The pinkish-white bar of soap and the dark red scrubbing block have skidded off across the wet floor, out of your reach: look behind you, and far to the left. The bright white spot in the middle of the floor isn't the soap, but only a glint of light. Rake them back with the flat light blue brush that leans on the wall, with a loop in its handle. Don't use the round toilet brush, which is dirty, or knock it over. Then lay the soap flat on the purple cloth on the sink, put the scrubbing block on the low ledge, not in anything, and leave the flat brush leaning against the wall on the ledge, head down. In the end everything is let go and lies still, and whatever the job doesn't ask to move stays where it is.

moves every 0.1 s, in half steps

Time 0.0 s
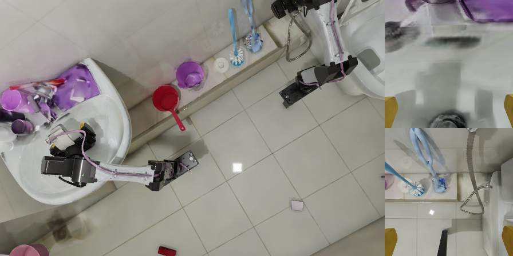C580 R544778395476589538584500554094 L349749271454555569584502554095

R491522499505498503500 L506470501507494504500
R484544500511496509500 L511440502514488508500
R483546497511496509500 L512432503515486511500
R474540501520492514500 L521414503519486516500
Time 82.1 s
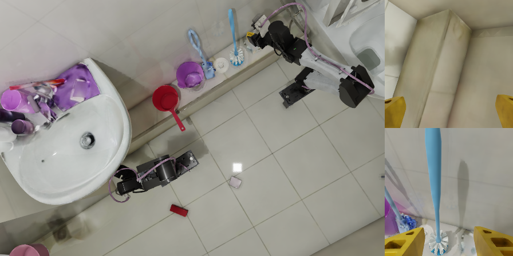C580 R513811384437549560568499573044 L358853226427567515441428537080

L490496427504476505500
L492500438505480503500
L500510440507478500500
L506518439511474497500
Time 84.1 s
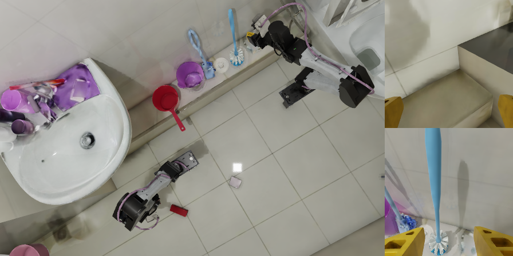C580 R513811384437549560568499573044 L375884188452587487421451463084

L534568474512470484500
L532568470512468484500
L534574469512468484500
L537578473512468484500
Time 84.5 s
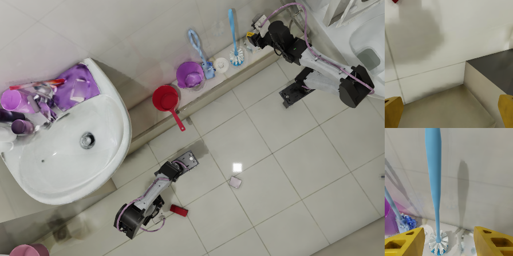C580 R513811384437549560568499573044 L379893183460590484425457450084

L539580477510468483500
L542584480510468483500
L532564489510476487500
L535564495511476485505
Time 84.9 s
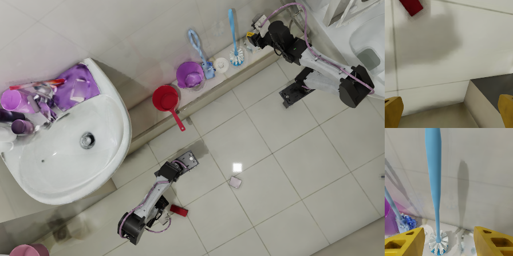C580 R513811384437549560568499573044 L384906177469593481432464436085

L538570499514476485505
L546586501517472482500
L544574512516476484500
L546572516517476482500
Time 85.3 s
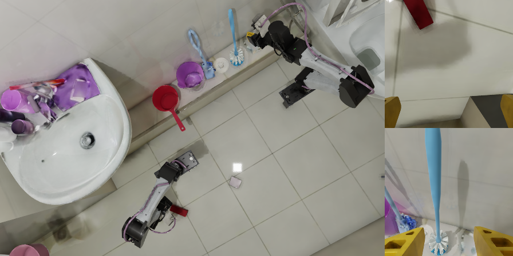C580 R513811384437549560568499573044 L388917173476595480439469427089

L546576516517476482500
L552588519520474482500
L547574523519478483500
L549574524519478483500
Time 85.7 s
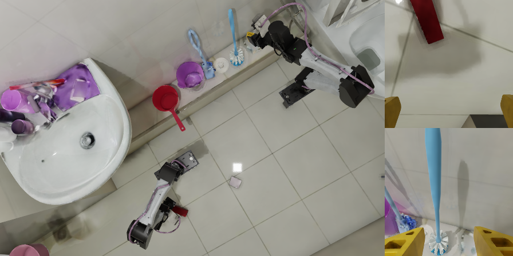C580 R513811384437549560568499573044 L393928170483596480447474420089

L550576522519476483500
L555590521522472483500
L548570526520478486500
L548568528520478486500
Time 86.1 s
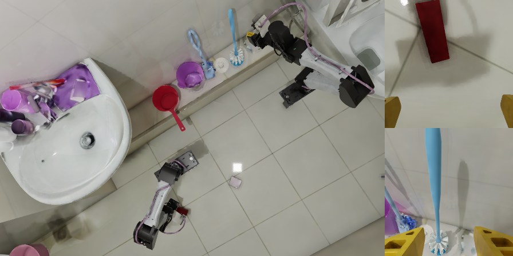C580 R513811384437549560568499573044 L398939166489597480456477413089

L547568530520478486500
L545570533521478487500
L544562532521480487500
L538550534520484489500
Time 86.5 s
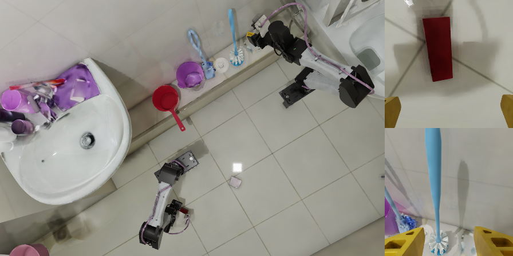C580 R513811384437549560568499573044 L403947163493598481465480408089

L534544541520486489500
L531540546520488489500
L528536547519490491500
L524528546519494491500
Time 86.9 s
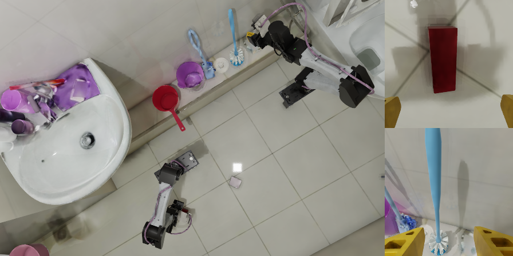C580 R513811384437549560568499573044 L405952163496598482470482406089

L521520547518496492500
L512512542517500494500
L507508539514502496500
L503506534511502497500
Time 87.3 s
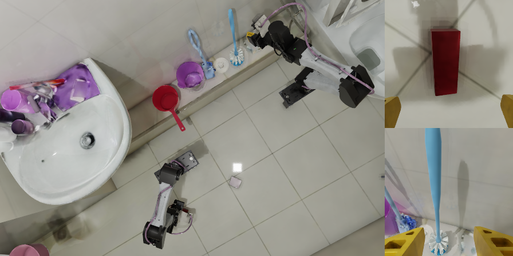C580 R513811384437549560568499573044 L406952163497599483471483406089

L500502528510504499500
L495500520507504500500
L494500522509504501500
L496500523510504499500
L496500523510504499500
L496500523510504499500
L497500521510504499500
L497500521510504499500
L497500521510504499500
L495500520509504501500
L495500520509504501500
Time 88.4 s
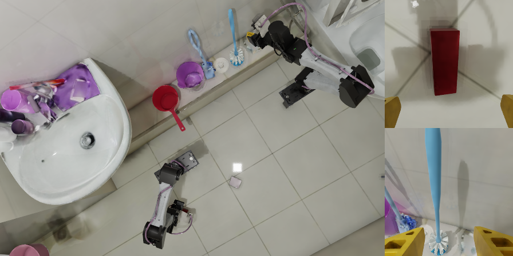C580 R513811384437549560568499573044 L406952163496598483471483406089

L498500520508504498500
L498500520508502498500
L500500521508502498500
L500500521508502498500
L498500520508502498500
L499500518508502498500
L499500518508502498500
L499500518508504498500
L499500518508504498500
L499500518508502498500
L499500518508502498500
L496530523511506497500
L491554527514508496500
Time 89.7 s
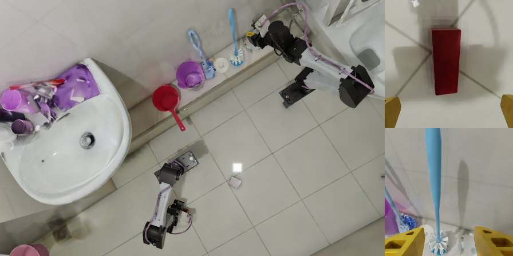C580 R513811384437549560568499573044 L405953162496598483471483406089

L492560533514508496500
L496562546516508496500
L500556551519508495500
L503552550519506495500
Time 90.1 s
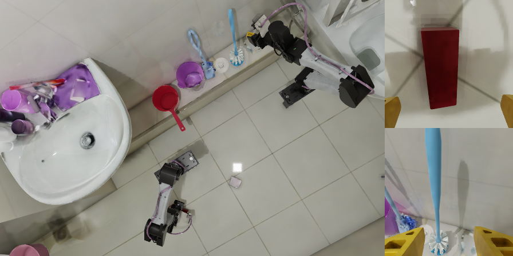C580 R513811384437549560568499573044 L404961161496599484469483406089

L501544542516506496500
L501538542514506496500
L501536542514506496500
L503536546514506496500
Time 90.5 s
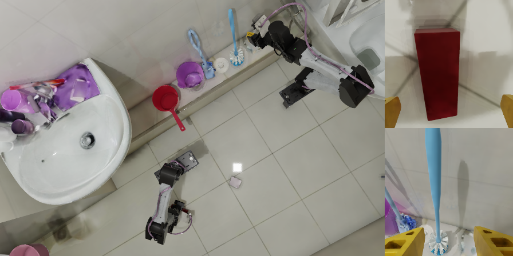C580 R513811384437549560568499573044 L403965160496599484469483407089

L503530546514506496500
L504528544514506496500
L503530543514504496500
L502530540514504496500
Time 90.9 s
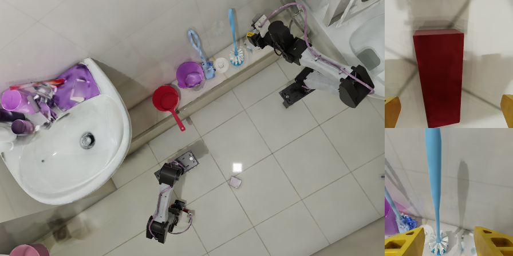C580 R513811384437549560568499573044 L403968160496599484468483407089

L503526543514504496500
L505520547514504496500
L505516547514504496500
L504516544514504496500
L503516546514504496500
L503516546514504496500
L504516544514504496500
L504516544514504496500
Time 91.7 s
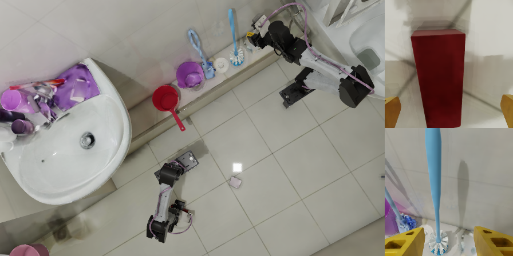C580 R513811384437549560568499573044 L403969160496599484468484407089

L504516544514504496500
L504514544514504496500
L504514544514504496500
L504514544514504496500
L504514544513504498500
L504514541513504498500
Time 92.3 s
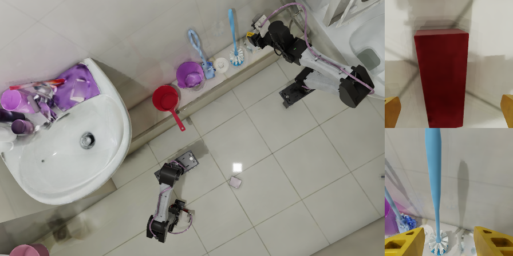C580 R513811384437549560568499573044 L403969161496599485468485407089

L503514539511504497500
L503512534511504497500
L502510532508504498500
L502510529508504498500
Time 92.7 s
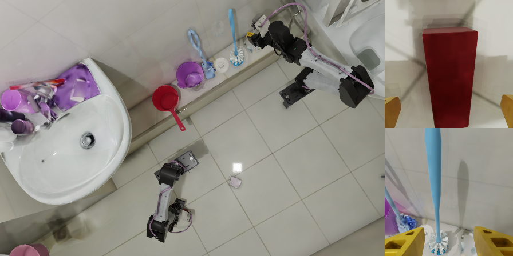C580 R513811384437549560568499573044 L404970162496599487468486406089

L503510527508502498500
L503510527508502498500
L503510527508502498500
L503508527508502498500
L503508527508502498500
L502508524507502500500
L501506522505502499500
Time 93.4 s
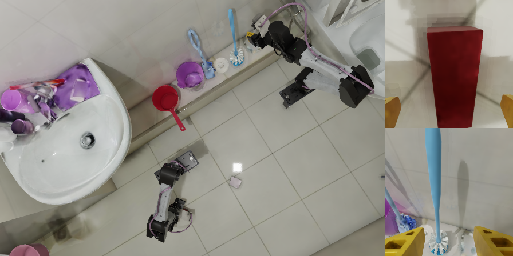C580 R513811384437549560568499573044 L404970163497599488467487406089

L502506520505502499500
L502506520
L502506520
L502506520
L502506520
L502506520
L502506517
L502504513
L501502505
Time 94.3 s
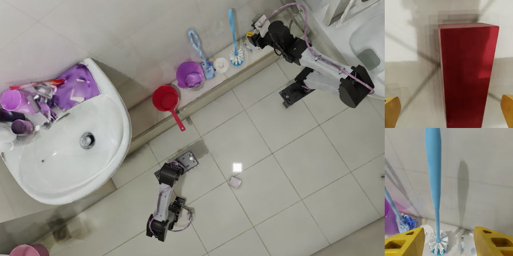C580 R513811384437549560568499573044 L404971166497599490467489406089

hold
hold
L499506495
L497514489497500501500
L499512490
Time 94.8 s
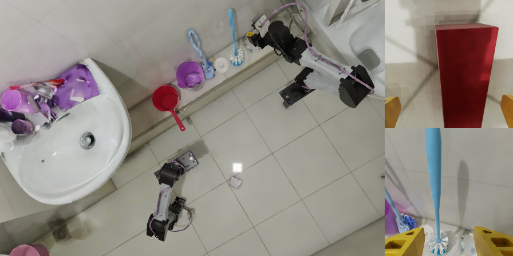C580 R513811384437549560568499573044 L404972165497599489466489406089

L501512491
L501512491
L500514484497500501500
L500512484
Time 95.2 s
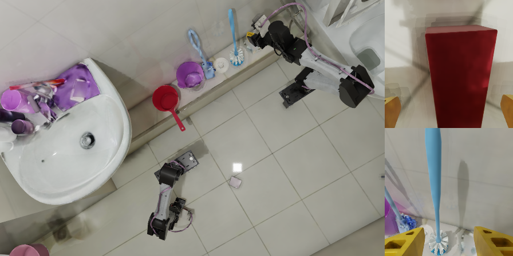C580 R513811384437549560568499573044 L403974163497599488466488407089

L503512488497498501500
L502510492
L503506495
L502502497
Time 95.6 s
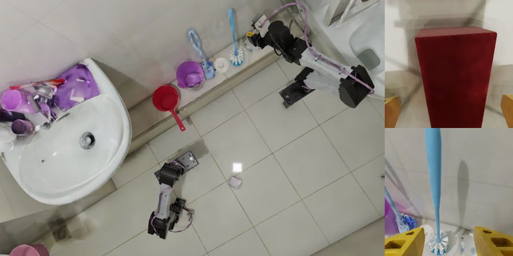C580 R513811384437549560568499573044 L403976163496599488466487407089

L503500495499498502460
L502500492499498502460
L501500494499498502460
L501500494499498502460
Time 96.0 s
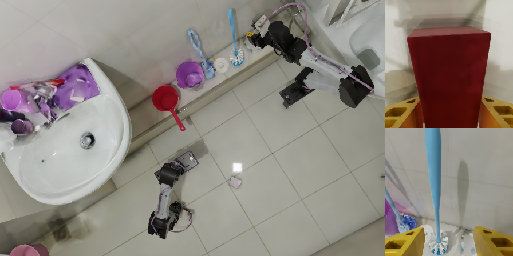C580 R513811384437549560568499573044 L403976162496599487466487407043

L502500497500498500460
L502500497500498500460
L502500497500498500460
L505500496
L505500496
L502500497
L502500497
L502500497
L502500497
L502500497
L502500497
L502500497
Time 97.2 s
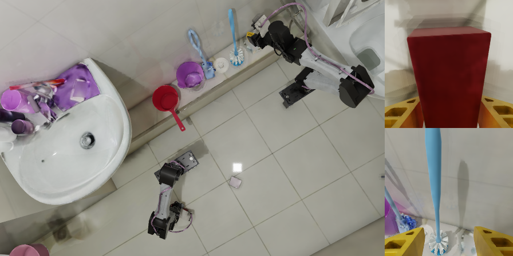C580 R513811384437549560568499573044 L403976162496599488466487407043

L502500497
L502500497
L502500497
L502500497
L501470498
L500440500498500499490
L480438518498512499490
L453446509493522500490
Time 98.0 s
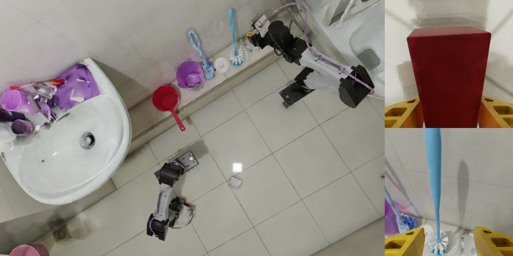C580 R513811384437549560568499573044 L405971173498600495464495407043

L428462497486530501490
L421470505485534503490
L426472512486534501490
L432478521488532500490
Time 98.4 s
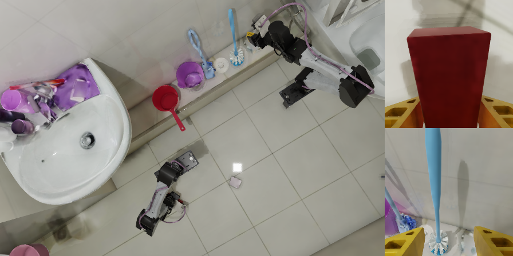C580 R513811384437549560568499573044 L395970181497600495447494415043

L449480500488522500490
L447480504487522502490
L446482513486524504490
L442482531489528503490
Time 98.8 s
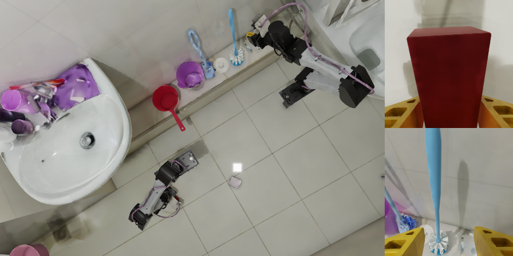C580 R513811384437549560568499573044 L389969188497600494435494425043

L437484544489532503490
L439486548488532505490
L445488547490530506490
L453490553490530506490
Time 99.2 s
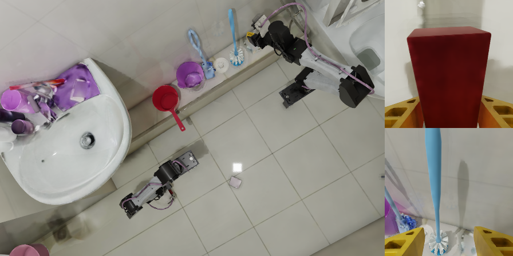C580 R513811384437549560568499573044 L381968199495600493420492440043

L458492559490530506490
L467494560490528506490
L477496567492528507490
L484496572490530508490
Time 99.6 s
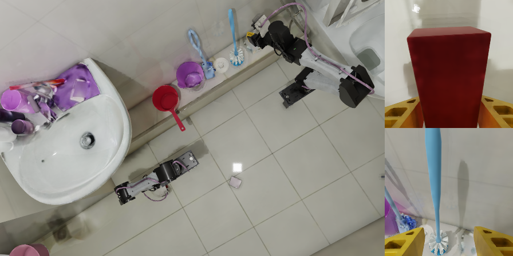C580 R513811384437549560568499573044 L376968211491599492410489457043

L489496563490526508490
L489492566489528510490
L489488566490530513490
L487488555491526511490
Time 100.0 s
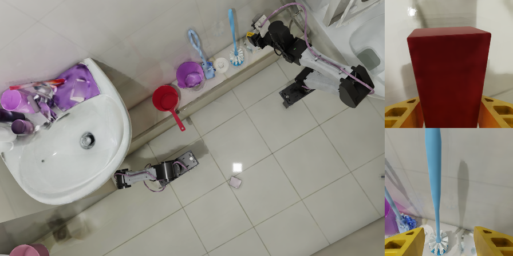C580 R513811384437549560568499573044 L376968222488599492405486474043

L493484559490528513490
L496478562491530516490
L500478551492524514490
L506472552492528514490
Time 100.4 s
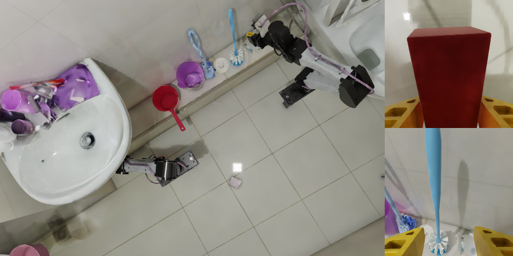C580 R513811384437549560568499573044 L377966235482598494402482496043

L506466552493528517490
L504466544494524515490
L505452551494530518490
L503438555493532519490
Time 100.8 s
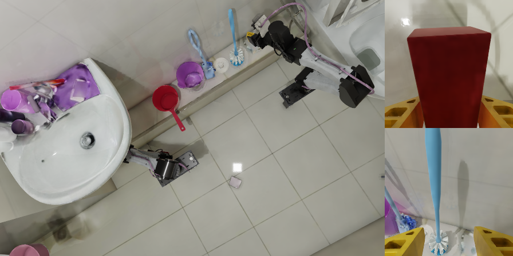C580 R513811384437549560568499573044 L384962243479598495403480515043

L499410564493540524490
L482392575496542530490
L461374582501540538490
L452364590505538542490
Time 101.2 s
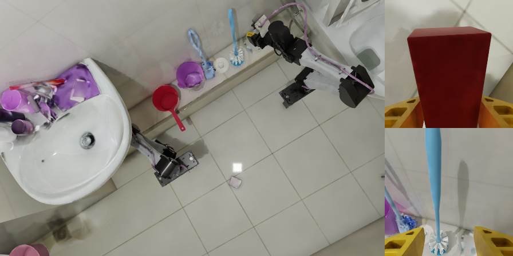C580 R513811384437549560568499573044 L389947252473596497412476542043

L453356593509536544490
L454352594512534547490
L456352595514534548490
L459350599516534549490
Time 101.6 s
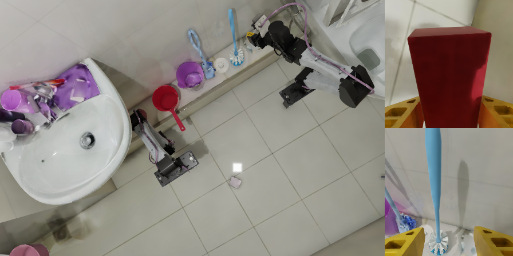C580 R513811384437549560568499573044 L388927264458591508429462560043

L460352609522532545490
L463354615526532543490
L459382613526528534490
L456408606523524528490
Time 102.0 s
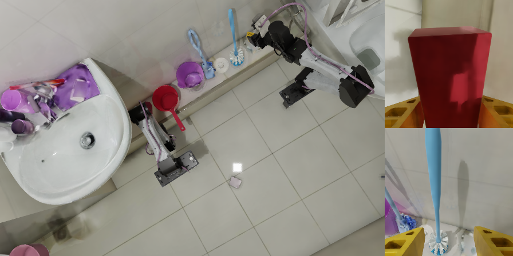C580 R513811384437549560568499573044 L384909280448582525448446566043

L456430599522522522490
L469450570514518515490
L462464573515520511490
L453472572517520507490
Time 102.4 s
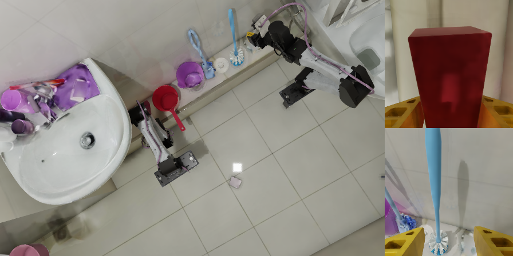C580 R513811384437549560568499573044 L380904289447577534456440567043

L444472581518520508490
L456468567517518507490
L463470559515518506490
L466474550513516505490
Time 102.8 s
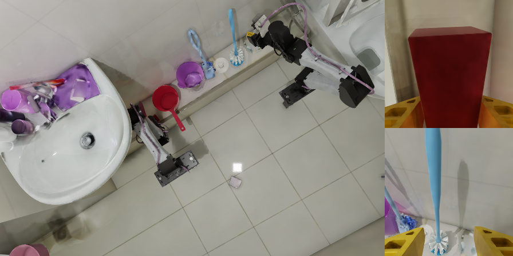C580 R513811384437549560568499573044 L374905296449576541460437567043

L460476548515514506490
L461472547514512508490
L470470540514510508490
L473472535511508509490
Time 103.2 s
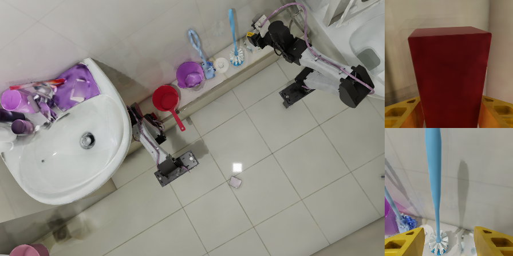C580 R513811384437549560568499573044 L371906299452576544462436567043

L471472534511508509490
L466474534511508509490
L471472529511506509490
L477470524511504509490
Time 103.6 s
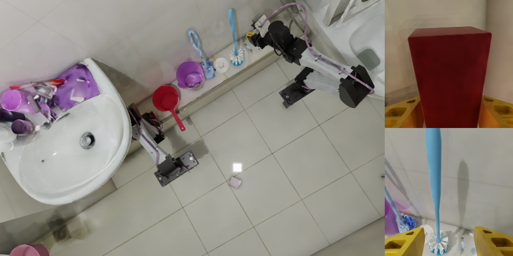C580 R513811384437549560568499573044 L369906301453575546464436568043

L482470522511504509490
L485472517511502509490
L488472512510498511490
L488472512510498511490
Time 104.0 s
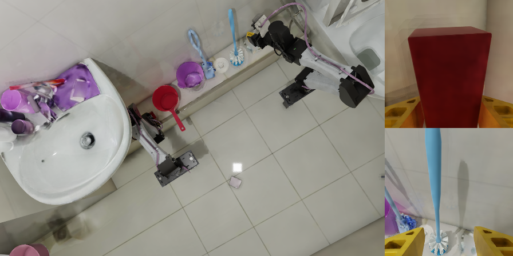C580 R513811384437549560568499573044 L370906301454575546464436568043

L487472514510498511490
L483474513510498511490
L483474513510498511490
L483472513510498511490
L484474516510498511490
L484474516510498511490
L485472514510498511490
L485472514510498511490
L484474516510498511490
L485474514510498511490
L483474513510498511490
L483472513510498511490
L484484516510498511490
L483494518508498510490
L483500518508498510490
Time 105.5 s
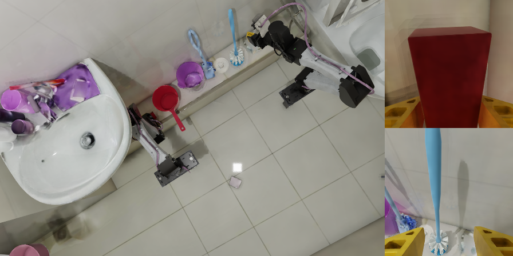C580 R513811384437549560568499573044 L370908300454576546464436568043

L483500518508498510490
L482490515508498510490
L484488512507498508490
L489486507505498507490
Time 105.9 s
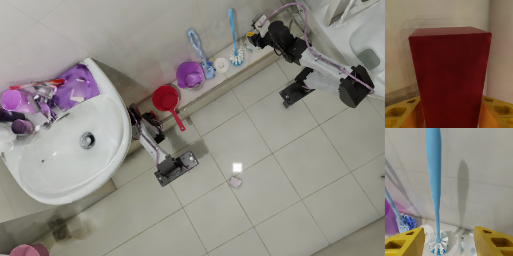C580 R513811384437549560568499573044 L369909302453574547464435567043

L489484507505498507490
L489484507505498507523
L488484509505498507523
L487484511507498508521
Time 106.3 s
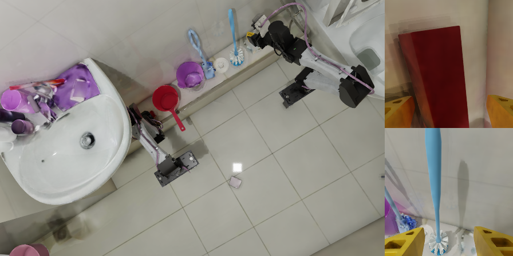C580 R513811384437549560568499573044 L368909302453574548464434567064

L488484509505498507500
L489484507505498507500
L489484507505498507500
L489484507505498507500
L503468490505492507500
L516452472505484507500
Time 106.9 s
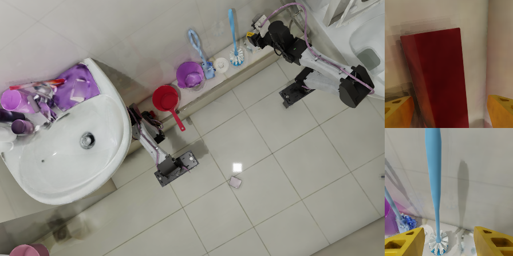C580 R513811384437549560568499573044 L370908300452575546463435567065

L529438459505478507500
L525422466510476511500
L510406499510484527500
L501398522507492539500
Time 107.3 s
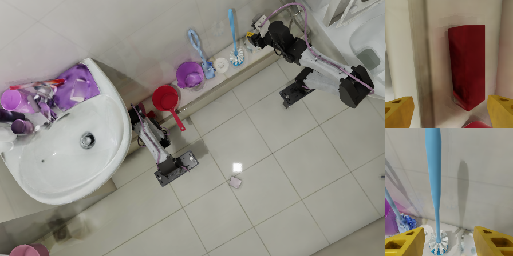C580 R513811384437549560568499573044 L378902291448577538460439568065

L507398543502506548500
L511402548497514549500
L519410546491520548500
L525418540485524545500
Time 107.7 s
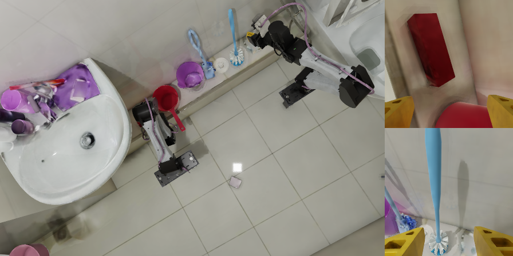C580 R513811384437549560568499573044 L384891299439566543482435574065

L534428534480528539500
L540436526474532536500
L545444522472534532505
L548450517469536528505
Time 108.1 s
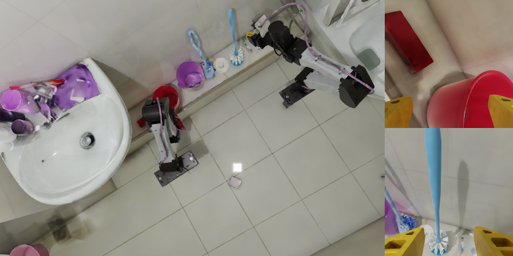C580 R513811384437549560568499573044 L392883305438562548506443582068

L547458511467536525500
L545464506465538524500
L543472497464538523500
L544478491460538521500
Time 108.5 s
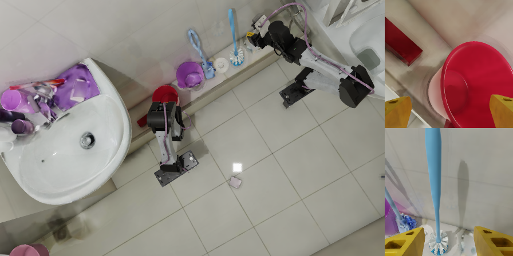C580 R513811384437549560568499573044 L401878307443564551528457586069

L541484485459538518500
L539486481459538515500
L537496473458538512500
L539502469456538509500
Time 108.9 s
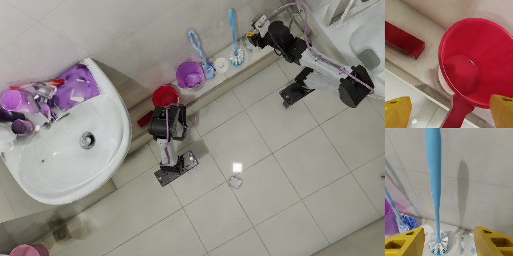C580 R513811384437549560568499573044 L407877304447571547546477586069

L542508464455538506500
L543512462454538503500
L545514463455538502505
L545518463456538500505
